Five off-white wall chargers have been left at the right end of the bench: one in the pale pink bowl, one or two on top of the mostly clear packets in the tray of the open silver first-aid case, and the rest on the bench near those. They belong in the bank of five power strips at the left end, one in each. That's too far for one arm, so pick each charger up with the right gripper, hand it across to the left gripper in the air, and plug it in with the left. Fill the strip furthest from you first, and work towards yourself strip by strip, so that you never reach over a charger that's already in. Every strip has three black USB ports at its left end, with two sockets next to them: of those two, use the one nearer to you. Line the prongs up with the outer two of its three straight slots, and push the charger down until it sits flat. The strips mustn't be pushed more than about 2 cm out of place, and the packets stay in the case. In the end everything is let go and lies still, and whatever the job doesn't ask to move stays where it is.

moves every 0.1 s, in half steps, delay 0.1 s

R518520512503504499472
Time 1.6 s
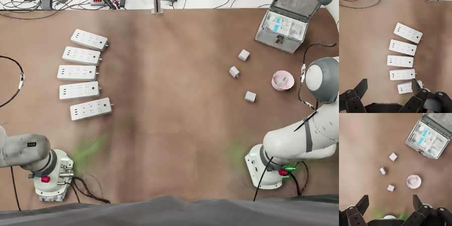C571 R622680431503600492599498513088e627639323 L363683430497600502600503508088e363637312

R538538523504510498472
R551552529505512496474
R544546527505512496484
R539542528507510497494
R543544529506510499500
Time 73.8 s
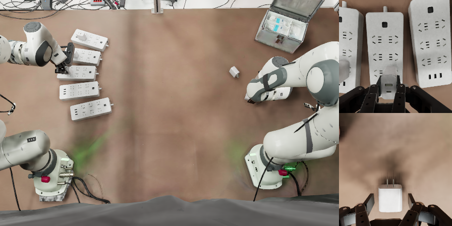C571 R622800380500600500466500406070e627638321 L363789412500600500499500400029e356643325

R502512501 L503502499
R501510503 L504502501
R501504503 L504502501
hold
hold
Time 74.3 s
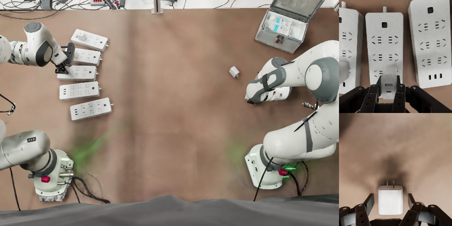C571 R622802380500600500466500406070e627639323 L364789412500600500498500400029e356643326

hold
R500502500500500500460 L502506501
R500502500500500500460 L502512501
R500500500500500500460 L500512500
R502500501500500500460 L500510500
R499500502500500500460 L500504500
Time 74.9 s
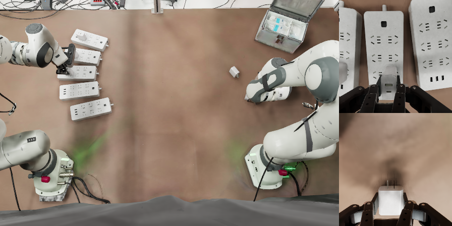C571 R622802380500600500466500406049e627639324 L364791412500600500498500400029e356644327

R500500500500500500460 L500504500
R500500500500500500460 L497504501
L497506501
L500506500
L500508500
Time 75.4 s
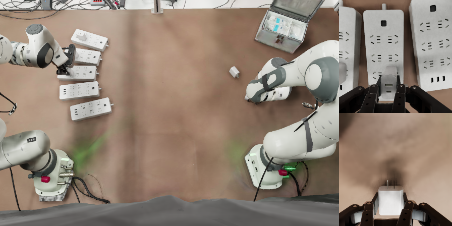C571 R622802380500600500465500406048e627639324 L364792412500600500498500400029e356644328

L500508500
L500508500
L500508500
L500508500
L500508500
L500508500
L500508500
L500508500
L500508500501502498519
L500506500501502498519
R500470500 L499480497501500498519
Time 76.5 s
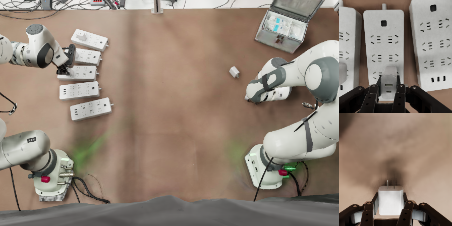C571 R622802380500600500465500406048e627638322 L364792412500600501498501400032e356644327

R500440500 L498448499500500500512
R498420499 L502422497498498499500
R498426496 L504424493
R487436498 L513436494498488492500
R474436502501498503490 L519438493499478487500
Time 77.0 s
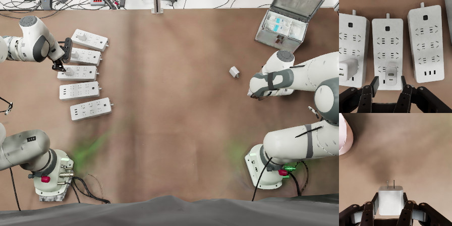C571 R622787380500600500466500406048e627634305 L365778413502600501501501400048e359639319

R458440506500496507490 L534442492498476484500
R452448507498494511490 L543444490497478486500
R444460509498494511490 L552454491497478486500
R440464511499494509490 L554456490497478486500
R435472507501494510490 L558462488497478486500
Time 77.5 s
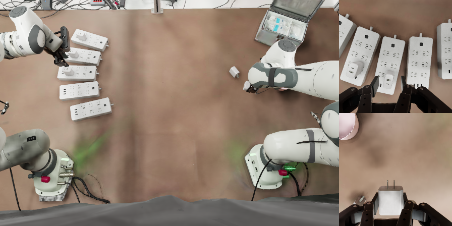C571 R610774382493600500470498405048e627633292 L374765411513599501523498403048e363636310

R434476509499494512490 L560466489497478486500
R433480511499494512490 L563470489494478487500
R432482512499494509490 L563474489494478487500
R430484511499494509490 L562474490494478487500
R430486511501496510490 L563476489494478487500
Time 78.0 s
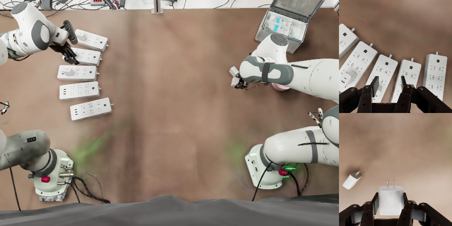C571 R592768384484599499476495403048e627633292 L390757409525597502543490410048e367634304

R432484512501496510490 L564476487493478486500
R432486512501494510490 L565476488493478486500
R432486512501494510490 L564476490493478486500
R432484512501494510490 L564476490493478486500
R432484512501494510490 L564476490492480487500
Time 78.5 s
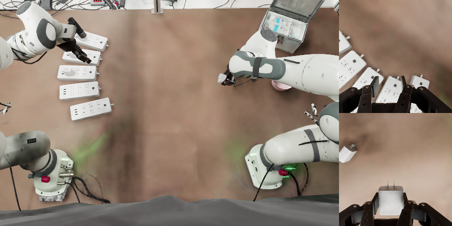C571 R574764387475597499481494402048e625633296 L407751407536593502559478422048e369634301

R429484513501494510490 L564476490492480487500
R432486512501496510490 L564476490492480487500
R432484512501496510490 L564476490490480486500
R432484512502494511490 L563476489490480486500
R431486514502494511490 L564476490490480486500
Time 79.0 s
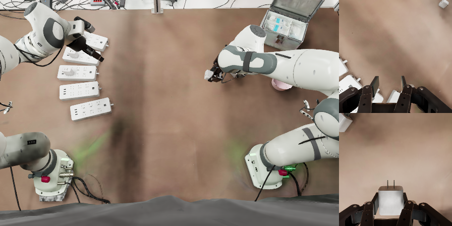C571 R556760390467594498487493401048e622634301 L424746405547588502570465438048e371634299

R431486514501496510490 L564476490490480486500
R429486513501496510490 L563476491490480486500
R429484513502494511490 L563476491488480485500
R431484514503494509490 L563478491487480487500
R432484515503496509490 L565478493487482487500
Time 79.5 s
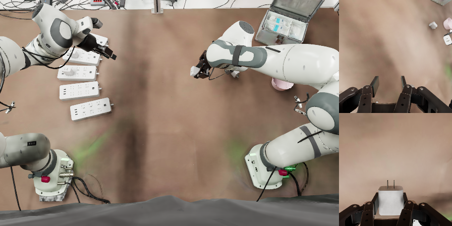C571 R538756392458591498493494400048e618635307 L440740402557582502575450457048e373634299

R431484514502496511490 L567478494487482487500
R432486512502494511490 L565480493488482485500
R431486514502494508490 L565480493487482487500
R430484516502496508490 L565482493486482486500
R429484513502496511490 L565482495486484486500
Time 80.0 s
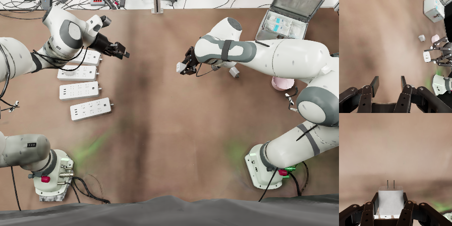C571 R520751395450587497498496400048e613637313 L457735400566575503574436477048e374634300

R432486512502496511490 L565486495486484486500
R431486514502496511490 L569488493486484486500
R459490511503498507490 L541494496491490492500
R465492510501498506490 L534500499493492493500
R464490507502498504490 L535500502491490492500
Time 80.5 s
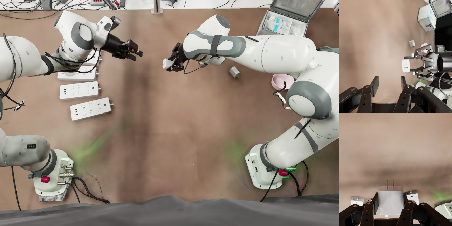C571 R505748397444583497502497400048e608640319 L471732399573568503568427495048e375635304

R453488510503498507490 L544502498491490492500
R474496507 L526502498496494495500
R484498506501498503490 L516504501
R479494506 L515508503
R477494506501498503490 L519512500
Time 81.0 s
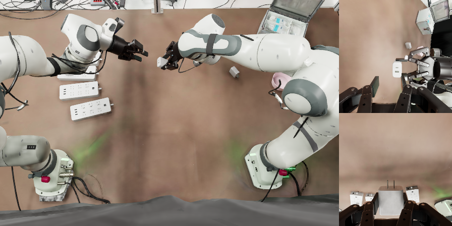C571 R497746399441580497504499400048e606641321 L478734398576565504565424502048e376636307

R482498505 L516508501498500499500
R487496506501500503490 L512504501
R485496504 L513506502
R482496505502500504490 L512508501
R483498503 L513508499
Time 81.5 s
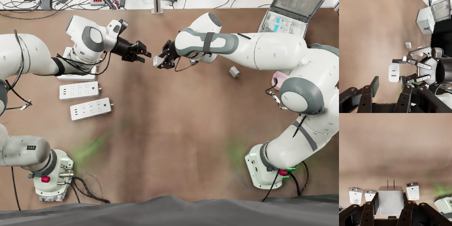C571 R493745399439579496505499400048e604643323 L482736399576565503565424503048e376637311

R491498503 L507504500
R498500503
R499498504
hold
hold
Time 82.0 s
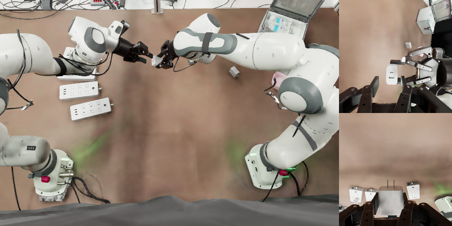C571 R491745399438579497505500400048e604643324 L483737399576565503565424503048e376638313

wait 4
L513508502499500497500
L525516502501500496500
L531522504
L527518503
L521512502
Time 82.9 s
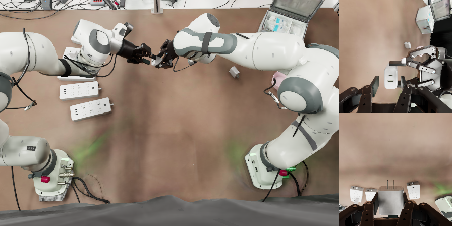C571 R491745400438579497505500400048e603643324 L487740399577564503564423503048e377640317

L516510501
L513512502
L509506501
L509508501
L509510501
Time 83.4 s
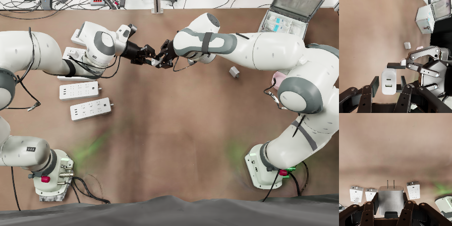C571 R491745400438579497505500400048e603643324 L491742399577563503563423503048e378641320

L513512502
L509508501
L503502502
hold
hold
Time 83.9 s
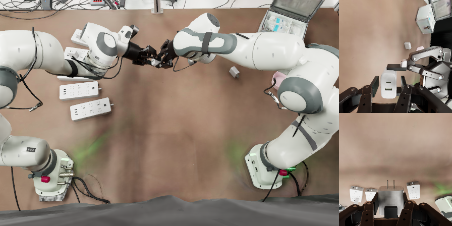C571 R491745400438579497505500400049e603643324 L492744399577563503563423503048e379642322

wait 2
L500500500498502499460
L500500500498502499460
L500500500500500500460
L501500498500500500465
L501500498500500500471
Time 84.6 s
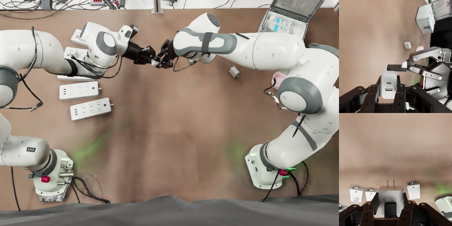C571 R491745400438579497505500400049e603643324 L492744399577563503563423503029e379643323

L502500497500500500471
L502500497500500500471
hold
R500500500500498500515
R500500500500500500515
R516478501500500500515 L479482498
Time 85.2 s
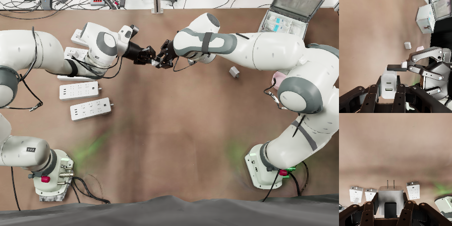C571 R491745400438579497505500400051e604643323 L493744399577563503563423503029e378642321

R532460502500500500509 L454464501
R555458500504494498500 L432456501502502501490
R562472500507490497500 L433464496503504502490
R563494503512482493500 L435482493509508508490
R562502505517474489500 L430490494516514513490
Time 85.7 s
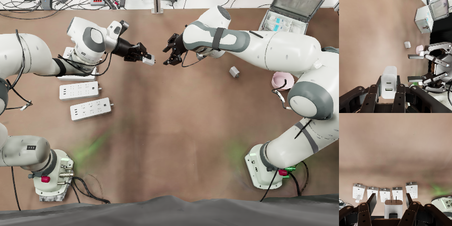C571 R501737401439580497510504401063e609639318 L481736398576565503565424499029e376637311

R563508506519472489500 L428498493516516515490
R564512504518474491500 L428502493514516514490
R564516504518474491500 L426508492513516516490
R563518506517472489500 L427510490513516516490
R562518505517472489500 L429512491514518514490
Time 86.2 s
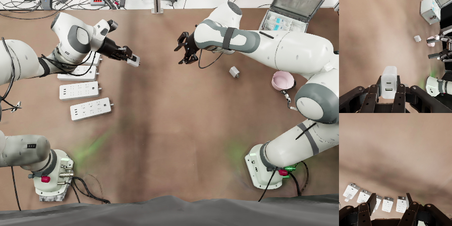C571 R517739403448585498536519409063e613637314 L463737396567574502572435478029e375634300

R563520506516472491500 L431514492514518514490
R562520505516470491500 L429516491513518516490
R560522504514470490500 L430516490512518515490
R560522506514470490500 L430516490512518515490
R562522505514470490500 L428518493512518515490
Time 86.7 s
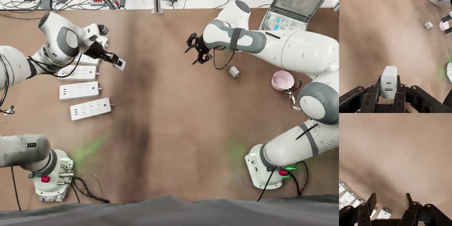C571 R532744406456590497561528426063e616637313 L445741393557582502575449457029e374633292

R562520505514470490500 L429518491512518515490
R562520505514470490500 L430518490510520514490
R560520504513470492500 L430518490510520514490
R562522505511470491500 L432516491509520516490
R562522505511470491500 L430516490509520516490
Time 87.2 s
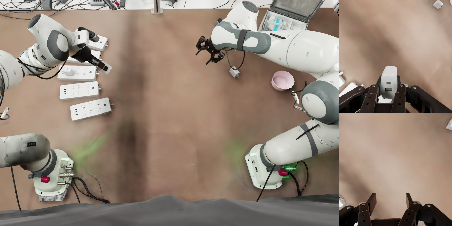C571 R548749408464593498581530450063e618636313 L428746391546589502571464439029e374633287

R560520506511470491500 L430516490509520516490
R560520504509468489500 L427518490509520516490
R562520505509468489500 L430518490507520514490
R559520505509468489500 L429518491507520514490
R560522506508468491500 L429516491507522514490
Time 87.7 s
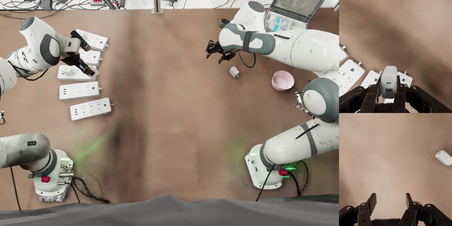C571 R563754410474596498594525479063e620636313 L411751388534594501561479424029e374633283

R560522506507468490500 L429518491506522516490
R560522506507468490500 L432518491506522516490
R560522506507468490500 L431520492504522515490
R559522505507468490500 L431520492506520513490
R560524506507468490500 L431524492504520515490
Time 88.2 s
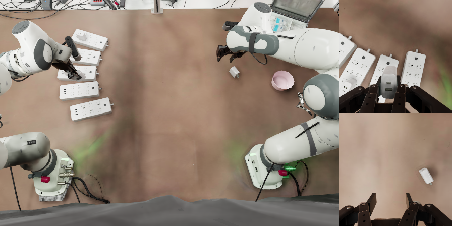C571 R578759412483599498598517510063e621636315 L393756385521598501546491411029e374633281

R558524507504468491500 L432528491504522515490
R558526507504468491500 L436532491502522516490
R558528507504468491500 L437536494503522514490
R555532508504468491500 L446546495502522516490
R553534506502468489500 L452554497502522516490
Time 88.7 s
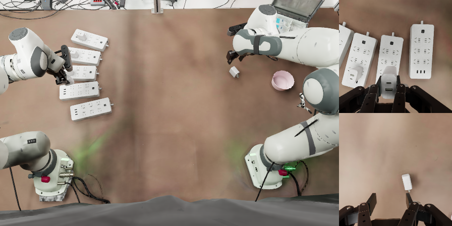C571 R593766415492600499591508540063e622637317 L377764383508600500527498404029e373633283

R544536505501474491500 L469556499499518512490
R532536502502482494500 L482550502500512507490
R523530501501486496500 L489540502501508506490
R513518499499492497500 L492520502
R507516500 L496518502
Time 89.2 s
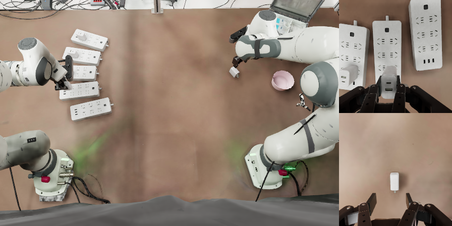C571 R602774416499600499583502556063e623639322 L372776382500600500514500401029e370633293

R503518499 L497518505
R501524498 L496524502
R502518497 L495520504
R502514497 L496514502
R504514498 L498514503
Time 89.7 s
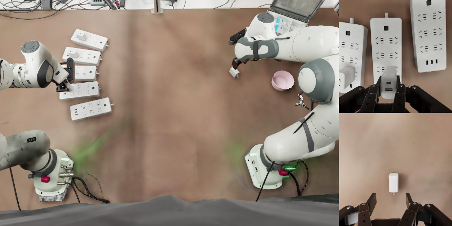C571 R603778416499600499582502557063e622640325 L372781382500600500514500401029e369633298

R503516499 L496516502
R503516499 L496516502
R502508497 L496510502
R502504497 L496504502
hold
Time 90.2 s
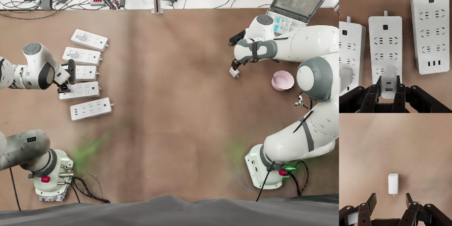C571 R603781416499600499582502557063e622641327 L372784382500600500514500401029e368634301

hold
hold
hold
hold
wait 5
R500512500500500500487 L501510498
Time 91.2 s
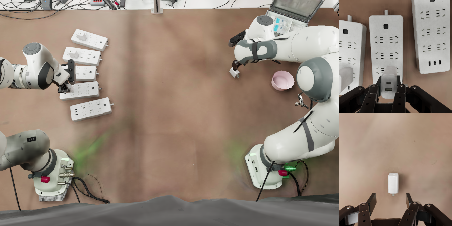C571 R603781416499600499582502557063e622641327 L371784382500600500514500401029e367634301

R503522499500500500487 L501520496502498501490
R503530499502500501490 L498522496
R503530502 L497514498
R502526501 L500504500
R500524500 L506504499
